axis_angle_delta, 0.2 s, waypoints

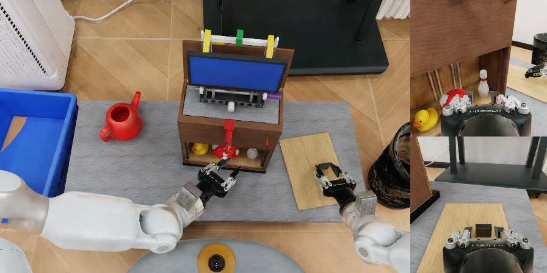R 476 -331 196, 85 14 -51, 17 -99 1, 42. L 451 -53 278, 68 -59 -42, -66 -75 -2, 35. Camera 84 27 1233, 43 0 -90, 0 -100 0

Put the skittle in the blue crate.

right position: -0.1 0.1 -0.1; rotation: -0.53 0.78 0.33 0.1; gripper: 4.7
left position: 1.0 -2.0 1.0; rotation: -0.58 -0.49 0.65 6.8; gripper: 3.6
